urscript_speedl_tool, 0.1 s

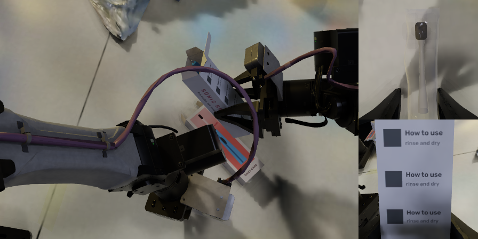R 114 591 255, -92 37 8, 19 26 95, 49. L 63 709 116, 36 93 -12, -31 0 -95, 35. Camera 724, 6 93 35, 100 -7 0

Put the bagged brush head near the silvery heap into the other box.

speedl(in_tool([0.000, 0.000, 0.000, 0.00, 0.00, 0.00]), a=5) # right
rq_move(121) # right
speedl(in_tool([0.000, 0.000, 0.000, 0.02, 0.03, 0.00]), a=5) # left
rq_move(230) # left
